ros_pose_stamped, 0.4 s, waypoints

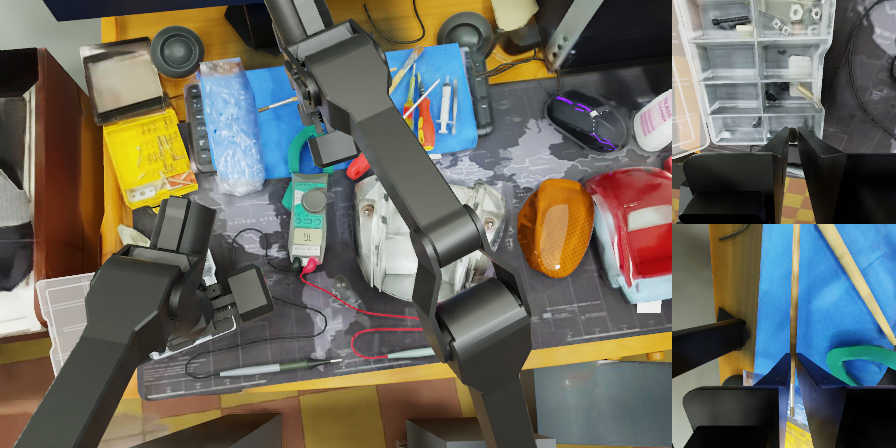R 524 22 82, 43 13 -89, -86 -26 -45, 3. L 225 164 36, -1 -1 -100, 34 -94 0, 6. Camera 152 1 752, 27 -1 -96, -3 -100 0
right_pose: {position: {x: 0.5237, y: 0.0217, z: 0.0817}, orientation: {x: -0.781, y: 0.580, z: -0.137, w: 0.184}}
right_gripper: {position: 0.0032}
left_pose: {position: {x: 0.2253, y: 0.1639, z: 0.0360}, orientation: {x: 0.985, y: 0.171, z: -0.005, w: 0.002}}
left_gripper: {position: 0.0057}

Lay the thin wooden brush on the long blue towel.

right_pose: {position: {x: 0.5339, y: 0.0264, z: 0.0617}, orientation: {x: -0.782, y: 0.578, z: -0.138, w: 0.186}}
right_gripper: {position: 0.0000}
left_pose: {position: {x: 0.2253, y: 0.1639, z: 0.0260}, orientation: {x: 0.986, y: 0.168, z: -0.005, w: -0.002}}
left_gripper: {position: 0.0000}
